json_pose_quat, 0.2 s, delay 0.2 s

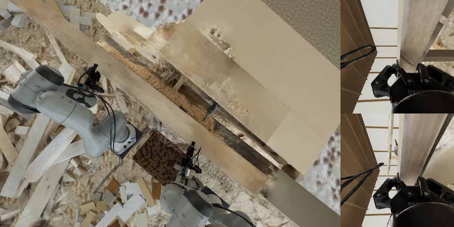R 248 -31 27, 94 35 -3, -3 -2 -100, 53. L 245 875 27, 94 35 -4, -3 -2 -100, 53. Camera 196 127 1094, 11 9 -99, 63 -78 0
{"right": {"position": [0.248, -0.031, 0.027], "rotation": [0.570, -0.590, 0.409, -0.400], "gripper": 0.053}, "left": {"position": [0.245, 0.875, 0.027], "rotation": [0.566, -0.594, 0.409, -0.399], "gripper": 0.053}}

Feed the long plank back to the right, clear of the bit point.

{"right": {"position": [0.249, -0.043, 0.039], "rotation": [0.577, -0.580, 0.405, -0.408], "gripper": 0.013}, "left": {"position": [0.250, 0.865, 0.041], "rotation": [0.576, -0.581, 0.405, -0.408], "gripper": 0.012}}
